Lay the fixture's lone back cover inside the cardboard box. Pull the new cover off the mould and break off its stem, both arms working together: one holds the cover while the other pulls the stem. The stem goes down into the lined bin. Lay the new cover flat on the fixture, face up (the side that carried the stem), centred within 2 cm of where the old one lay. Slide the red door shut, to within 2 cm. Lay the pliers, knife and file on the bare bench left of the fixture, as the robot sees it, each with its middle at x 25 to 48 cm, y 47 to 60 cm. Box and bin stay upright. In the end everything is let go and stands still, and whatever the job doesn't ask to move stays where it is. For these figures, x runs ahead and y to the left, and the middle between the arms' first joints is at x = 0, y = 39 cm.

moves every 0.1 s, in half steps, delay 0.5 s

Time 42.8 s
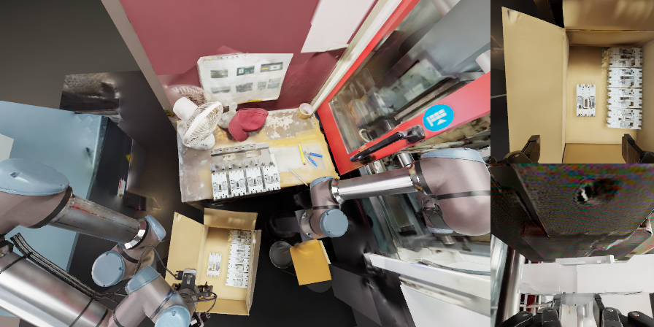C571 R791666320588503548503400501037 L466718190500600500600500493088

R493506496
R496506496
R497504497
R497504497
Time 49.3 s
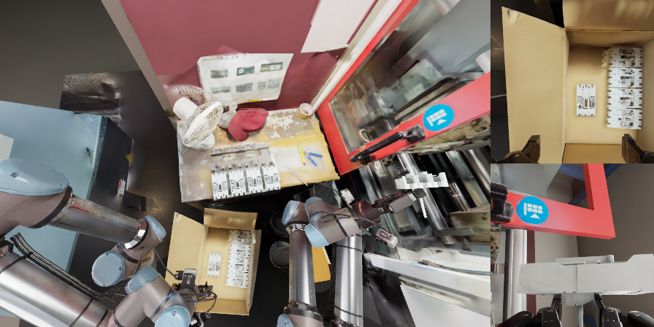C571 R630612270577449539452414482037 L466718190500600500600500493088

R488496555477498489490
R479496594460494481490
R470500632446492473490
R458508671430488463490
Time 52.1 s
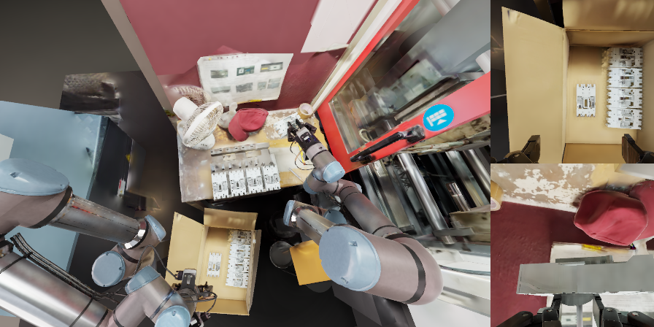C571 R566678363463532587409506459037 L466718190500600500600500493088

R447536471500460511490
R464524479502472510490
R479516488500482506490
R489510492499490504490
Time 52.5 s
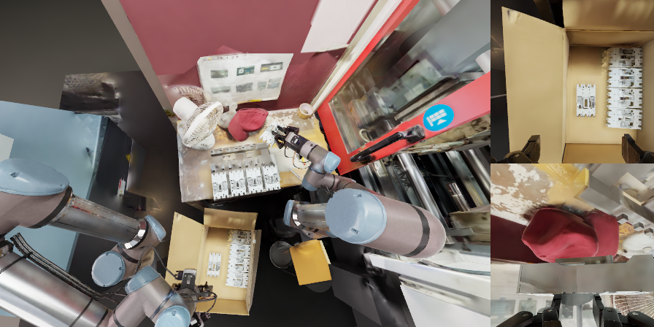C571 R550692360436538567429504430037 L466718190500600500600500493088

R494506497
R499504499
hold
hold
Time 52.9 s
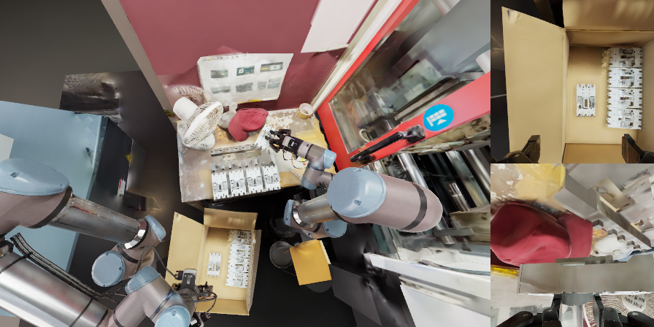C571 R543697356423535554443501418037 L466718190500600500600500493088

L506498503
L519492507500502497500
L543484513501504493500
L573474523501506490500
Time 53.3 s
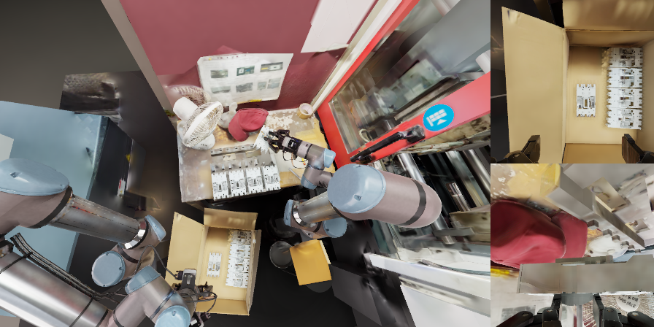C571 R541698356421534551446500416037 L466718190500600500600500493088

L604464536503510486500
L634454557504512482500
L660448579507514479500
L683442607511516474500
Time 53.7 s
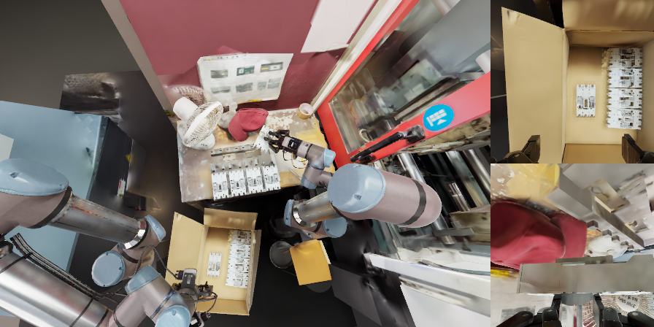C571 R541698356421534551446500416037 L467718190500600500600500492088

L701438638516518474500
L710436672521520473500
L662452643517514480500
L662454672521514481500
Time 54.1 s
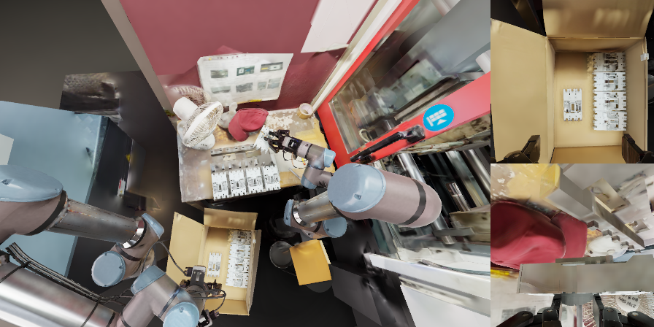C571 R542698356421534551446500416037 L478714194505600501599495489088

L659454704527514484500
L625464670524510487500
L627464708528512488500
L622464745532512490500
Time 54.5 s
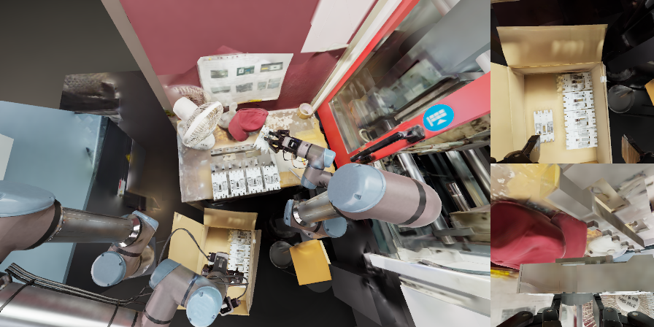C571 R542698356421534551446500416037 L501707209516599505597485481088

L594472702527510492500
L589472739531508494500
L577476769534508497500
L555482720528506499500
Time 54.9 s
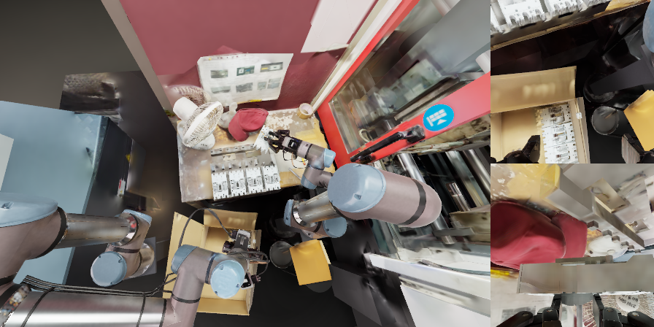C571 R542698356421534551446500416037 L519702230524596514595480474088

L544482748533506501500
L528484765534504505500
L517488713527504504500
L503490731528502505500
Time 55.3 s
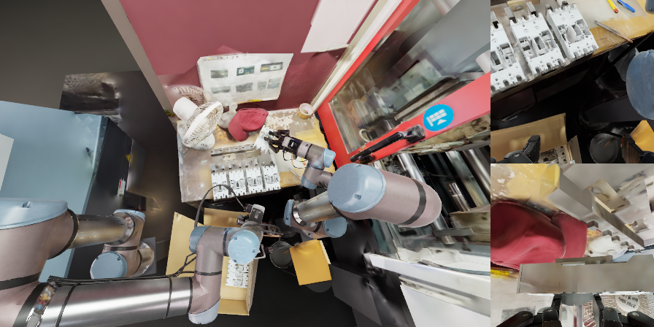C571 R542698356421534551446500416037 L532698256528593524592481467088

L490494732528502508500
L479494735528502511500
L470496724526500511500
L468498692523500511500
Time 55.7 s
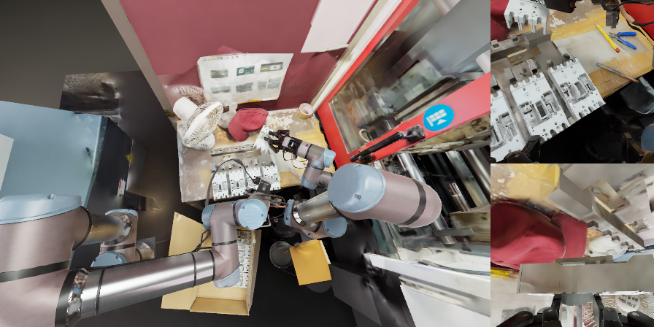C571 R542698356421534551446500416037 L538696286529589535592485463088

L472500645517500508500
L481500595511500505500
L488500555506500503500
L493500530
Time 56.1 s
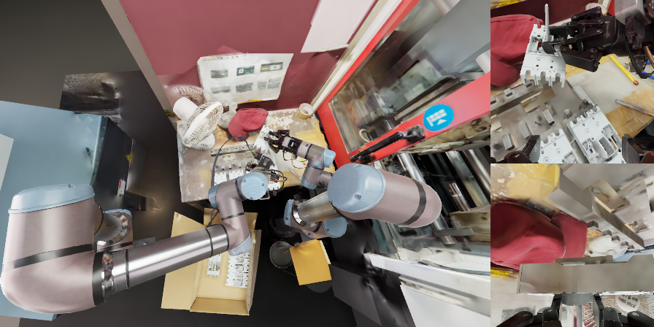C571 R542698356421534551446500416037 L538695313527585545591493460088

L497500514
L499500507
L500500503
hold
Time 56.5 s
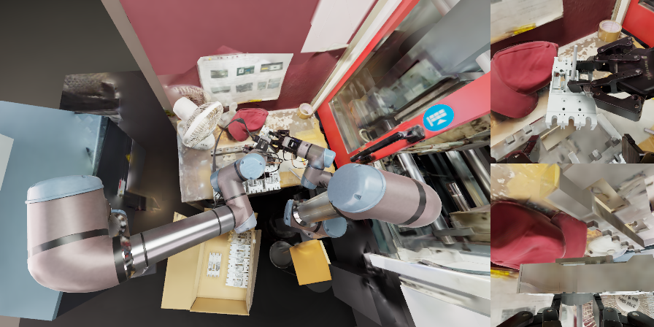C571 R542698356421534551446500416037 L534695332523582552592499460088

hold
hold
hold
L501512504
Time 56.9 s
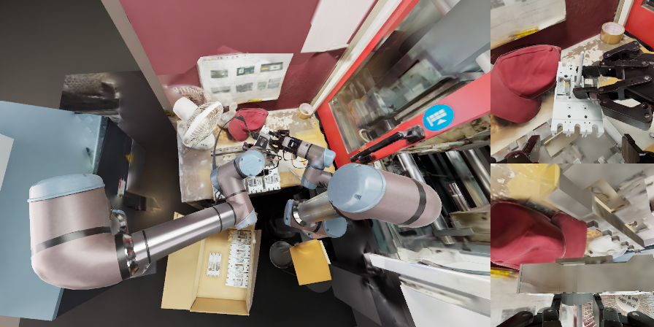C571 R542698356421534551446500416037 L534695334523582552592500460088

L503522511503500500500
L505530515
L503534517
L502536516
L502534513501502501500
L502530513
L503528514
L504526513
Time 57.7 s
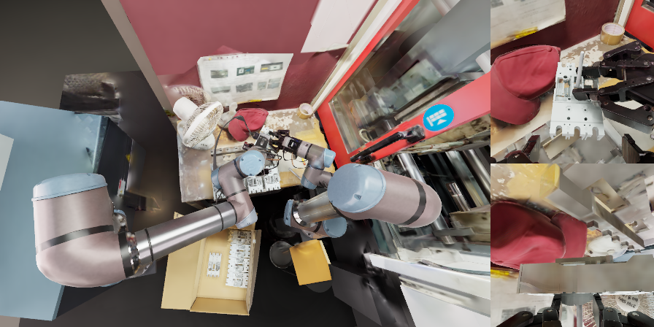C571 R542698356421534551446500416037 L534696336524582553592500460088

L504524513
L504520513
L504516510
L504516510
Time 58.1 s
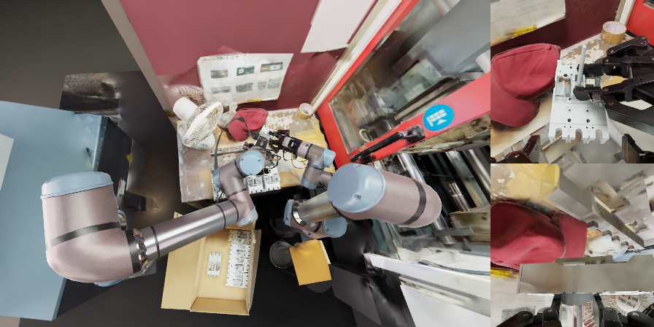C571 R542698356421534551446500416037 L535700337524581553591500459088

L503514508
L503512508
L503512508
L502510507
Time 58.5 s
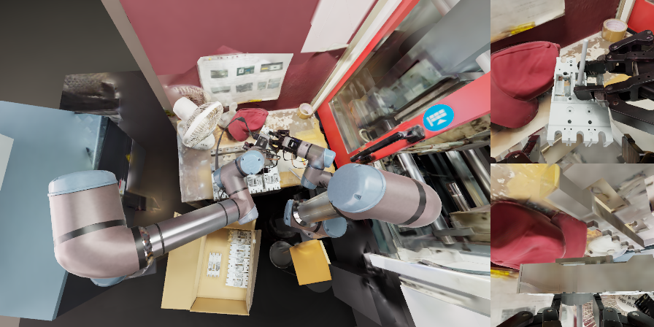C571 R542698356421534551446500416037 L535703339524581553591500459088

L503510506
L501508504
L501508504
L501508504
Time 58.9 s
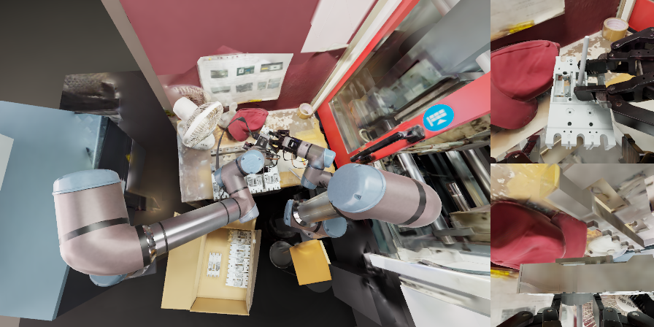C571 R542698356421534551446500416037 L536705340524581553591500459088

L501506504
L501506504
L501506504
L501506504
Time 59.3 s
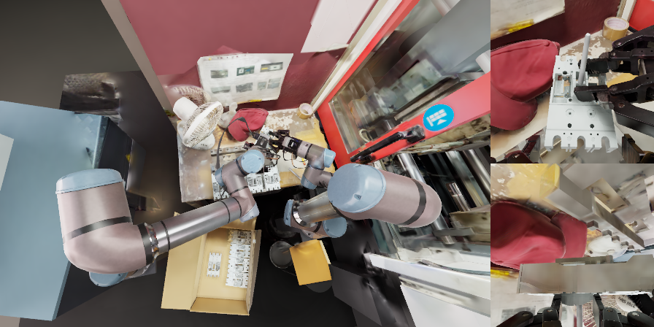C571 R542698356421534551446500416037 L536706341524581553591500459088

L501508504
L503508506
L501508504
L501506504500500500460
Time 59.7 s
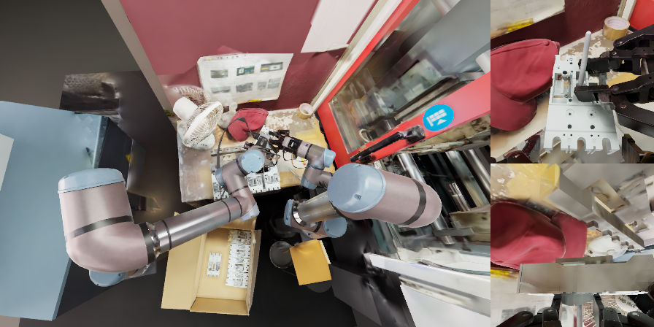C571 R542698356421534551446500416037 L536707341524581553591500459088

L501504501500500500460
L501502501500500500460
hold
L500500500500500500460
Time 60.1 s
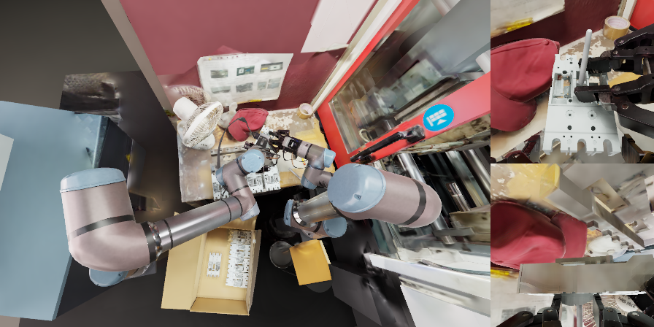C571 R542698356421534551446500416037 L537708342524581553591500459088

L500500500500500500460
L500500500500500500460
L500500500500500500460
hold
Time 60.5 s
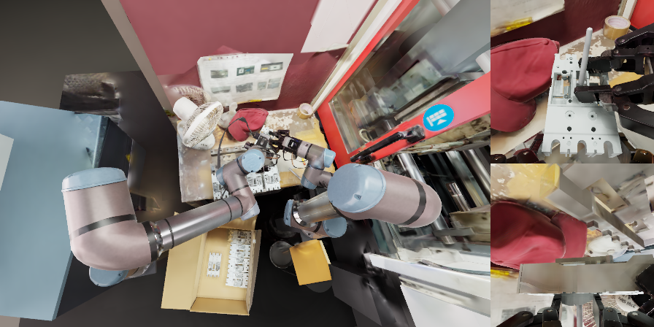C571 R542698356421534551446500416037 L537708342524581553591500459076

hold
hold
hold
hold
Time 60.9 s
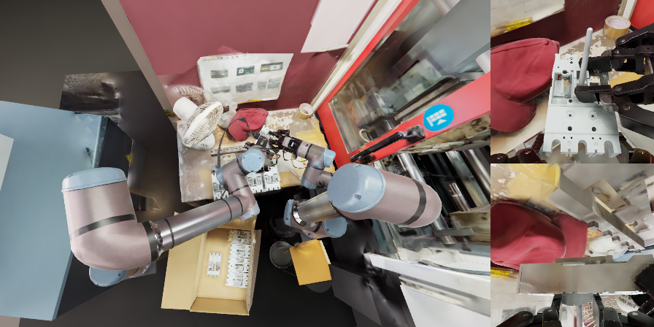C571 R542698356421534551445500416037 L537708342524581553591500459075

hold
hold
hold
R499500499501500501514
R499500499501500501508
R499500499500500500508
R499500499500500500508
R500500500500500500507
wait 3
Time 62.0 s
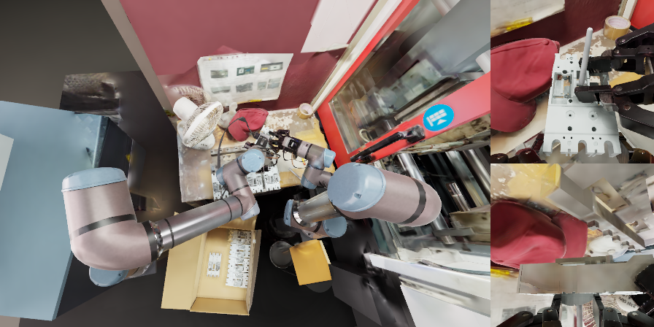C571 R542698356421534551445500416037 L537708342524581553591500459075

hold
hold
hold
hold
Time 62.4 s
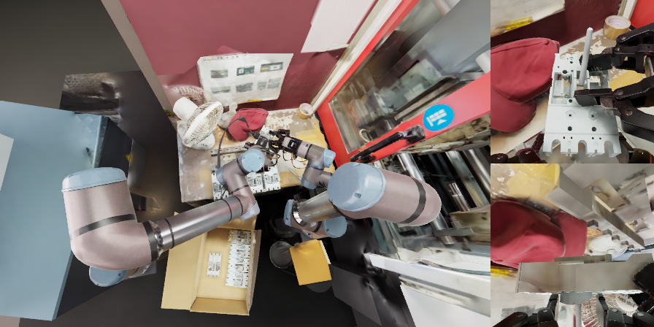C571 R541698356421533551446500416044 L537708342524581553591500459075

hold
R494490500
R490478502
R486468503
R486464503
R489470503500500500460
R493480502500500500460
R496488501500500500460
R497494500
R497496500500500500468
R497498500500500500483
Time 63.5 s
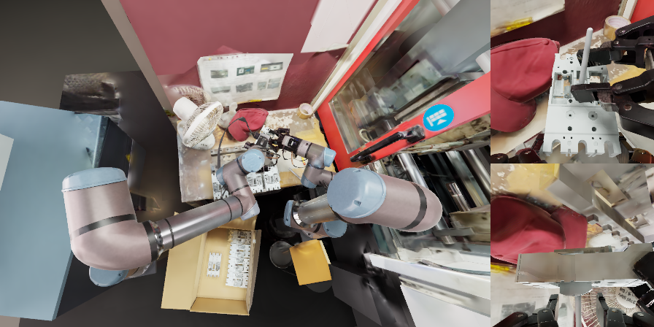C571 R540695356421534552445500416044 L537708342523581553591500459075

R499498499500500500495
R499498499500500500495
R499498499500500500495
hold
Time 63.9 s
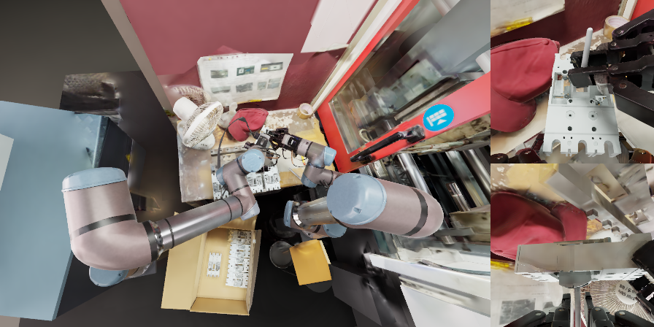C571 R540693356421534552445500416012 L537708342523581553591500459075

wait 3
R500496500
R500492500
R500488500
R500486500
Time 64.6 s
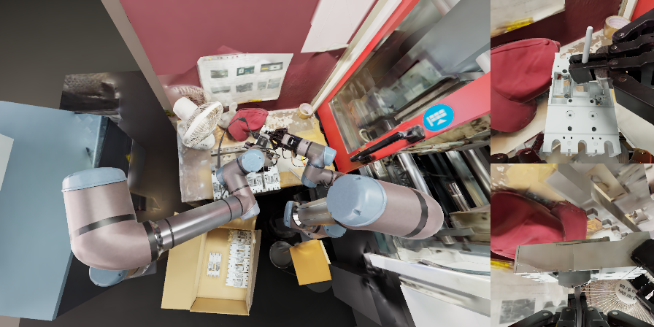C571 R540693356421534552445500416006 L537708342523581553591500459075

R507478498
R513472496
R520466494
R525466491
R521472493
R520480494
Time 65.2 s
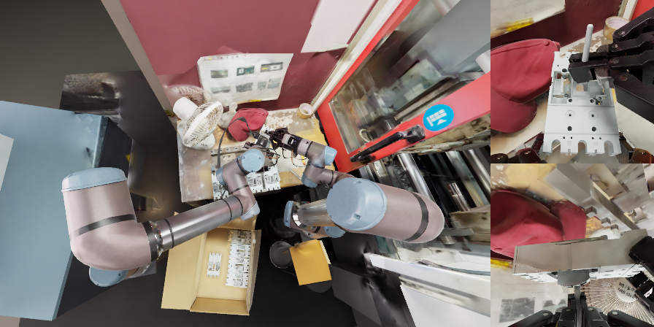C571 R539692356421534552445500416006 L537708343524581554591500459075

R517486494
R517490494
R515492495
R514494494
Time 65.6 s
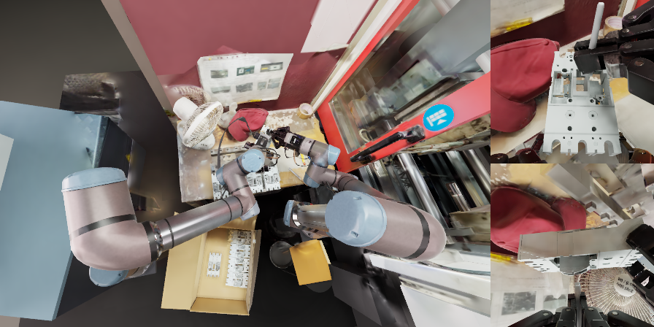C571 R541688355421534552445500416006 L537708342524581553591500459075

R514496494
R513496496
R513498496
R511498497
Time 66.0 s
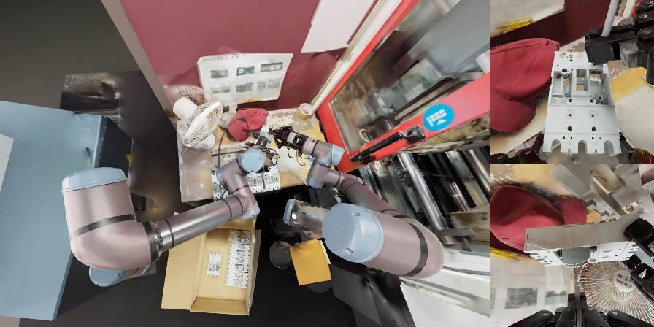C571 R543685355421534552445500416006 L537708342524581553591500459075

R510498496
R508500497
R508500497
R508500497
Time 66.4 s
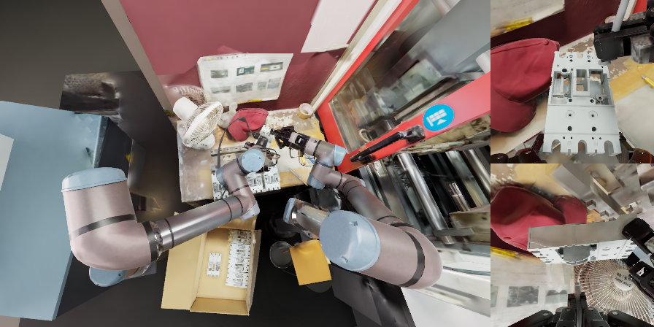C571 R545684354421534552445500416006 L537708342524581553591500459075

R508500497
R508500497
R508498497
R508498497
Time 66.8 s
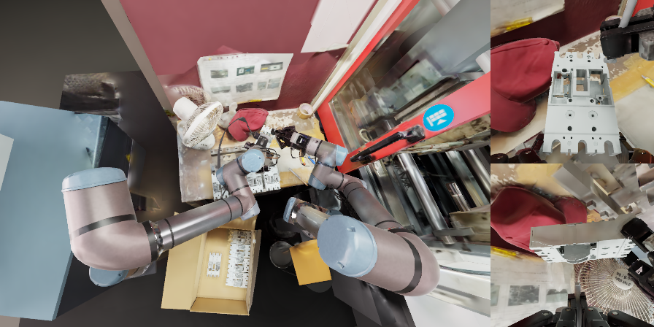C571 R546684354421534552445500416006 L537708342524581553591500459075

R508498497
R508500497
R507500498
R506502500
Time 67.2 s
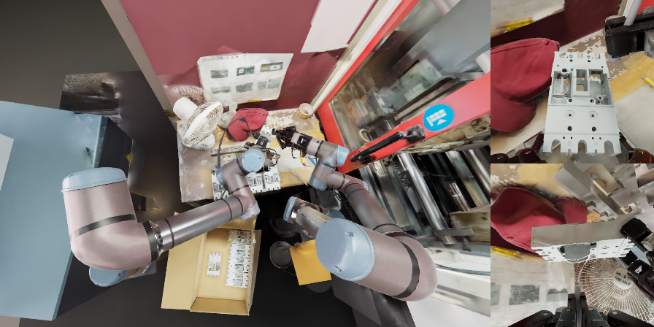C571 R546683353421534552445500416006 L537708342524581553591500459075

R503502500
hold
hold
hold
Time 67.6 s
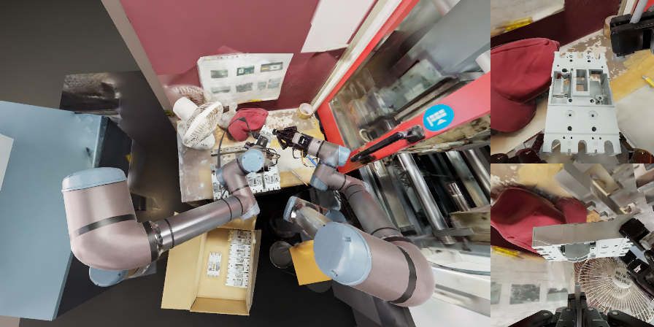C571 R547683353421534552445500416006 L537708342524581553591500459075

hold
L500502500499502499490
L501510501496510501490
L503520503492520506490
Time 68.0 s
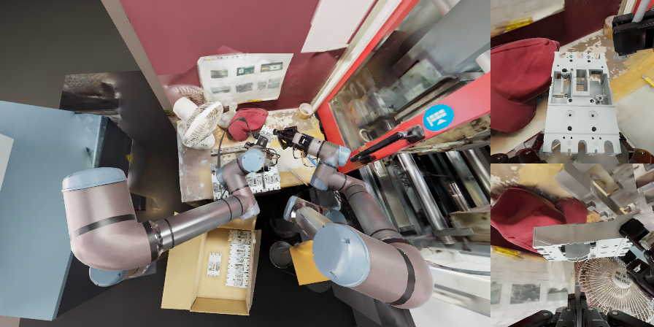C571 R548683353421534552445500416006 L537708342524581553591500459075

L503534508489534509490
L504544510485546513490
L507550513482558513490
L506554514480568512490
L506554514482576507490
L504550513483580503490
L502542513486582497490
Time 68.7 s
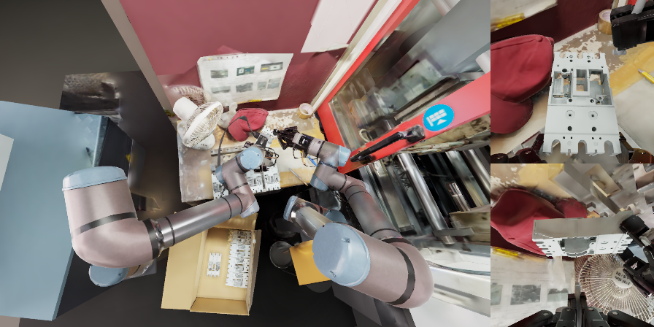C571 R548683353421534552445500416006 L537710342526583549588501452075

L502534513487580493490
L499524513490574490490
L499518513493566487490
L499510510496554487490
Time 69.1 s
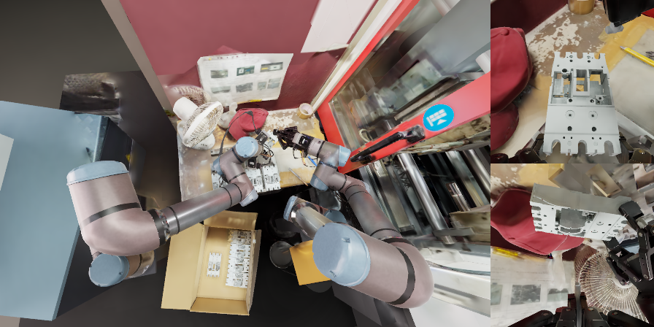C571 R548683353421534552445500416006 L538717344533588534572500431075

L499506507497540489490
L499502504498524493490
L499502504499514496490
L500500503500506497490
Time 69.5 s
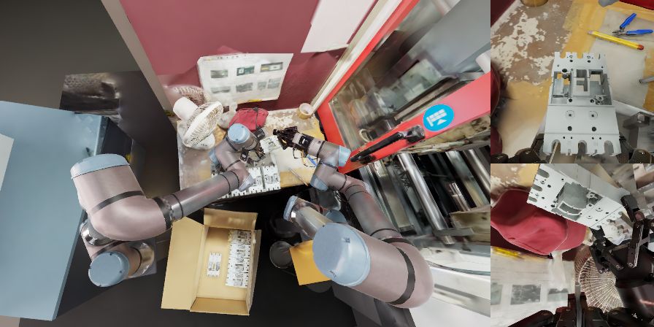C571 R548683353421534552445500416006 L538722345543589516545495411075

hold
hold
hold
L500510500
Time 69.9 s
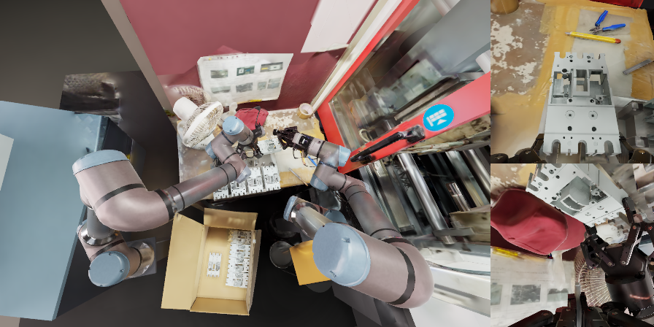C571 R548683353421534552445500416006 L538723346549587506528492404075

L500518500
L500520500
L499522499
L499524499
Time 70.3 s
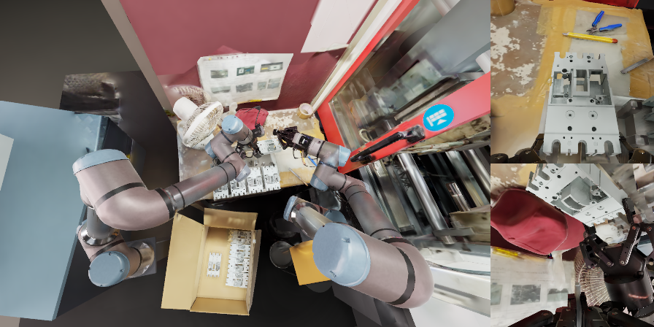C571 R548683353421534552445500416006 L538723346550587505526491404075

L499518499499500501514
L499514499499500501513
L499508499499500501513
L499506499500500500513
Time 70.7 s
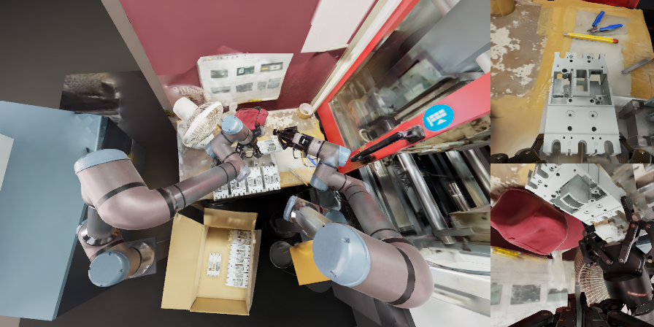C571 R548683353421534552445500416006 L538724347550586506525491404075

L499504499500500500513
hold
hold
hold
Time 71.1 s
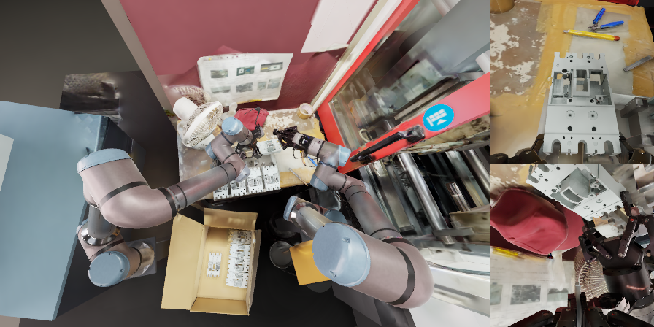C571 R548683353421534552445500416006 L538726347550586505525491404075

hold
hold
hold
hold
